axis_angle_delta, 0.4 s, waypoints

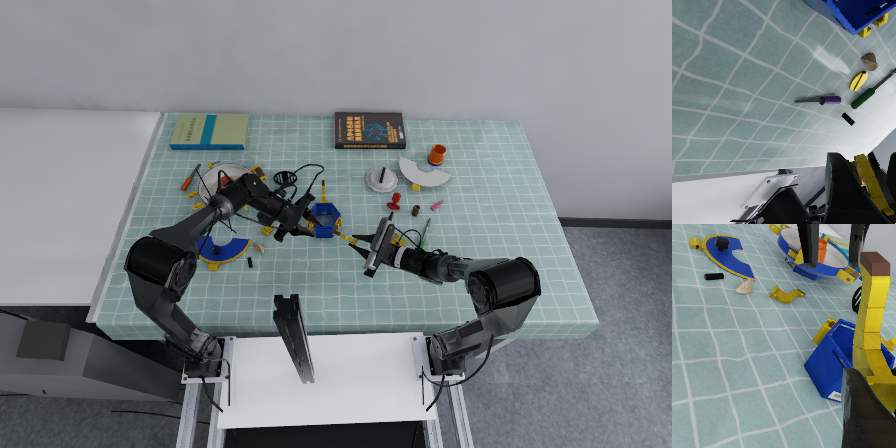R 256 -76 142, 52 79 -32, 83 -39 39, 18. L 286 36 164, -1 -66 -75, 58 -61 53, 27. Camera -194 -8 968, 52 -2 -85, -1 -100 2

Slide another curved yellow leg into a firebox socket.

right position: -0.2 0.1 0.0; rotation: 0.90 0.31 0.30 1.2; gripper: 0.0
left position: -1.5 -2.4 1.3; rotation: -0.41 0.79 0.46 16.1; gripper: 2.7
